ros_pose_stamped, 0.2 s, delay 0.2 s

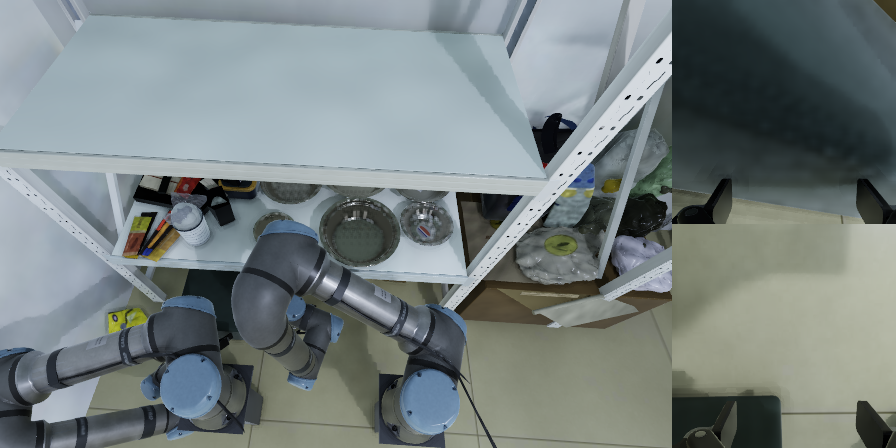R 237 119 -288, -2 12 -99, -100 1 2, 84. L 237 373 -362, 68 -43 -59, 1 -80 60, 86. Camera -88 -47 1029, 52 2 -85, 6 -100 2
right_pose: {position: {x: 0.2368, y: 0.1186, z: -0.2882}, orientation: {x: -0.703, y: 0.708, z: 0.050, w: 0.035}}
right_gripper: {position: 0.0840}
left_pose: {position: {x: 0.2368, y: 0.3733, z: -0.3617}, orientation: {x: 0.884, y: 0.119, z: 0.348, w: 0.290}}
left_gripper: {position: 0.0863}

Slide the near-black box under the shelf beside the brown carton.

right_pose: {position: {x: 0.2347, y: 0.1086, z: -0.2804}, orientation: {x: -0.704, y: 0.708, z: 0.045, w: 0.035}}
right_gripper: {position: 0.0846}
left_pose: {position: {x: 0.2735, y: 0.3740, z: -0.3610}, orientation: {x: 0.881, y: 0.120, z: 0.364, w: 0.277}}
left_gripper: {position: 0.0859}
